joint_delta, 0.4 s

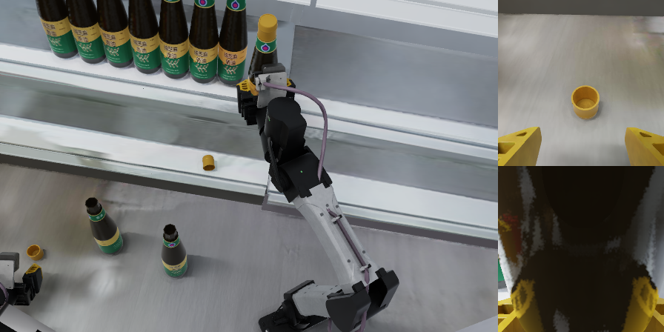R joints 6 71 84 -17 22 -4, 392 -251 483, 96 -28 -6, -27 -96 10, 59. L joints 40 102 42 11 52 44, 366 368 80, 82 -33 -46, -40 -92 -5, 59. Camera -130 81 1108, 46 -30 -84, -41 -91 10

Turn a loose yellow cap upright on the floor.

R444598637428492551459 L507511494496523491501
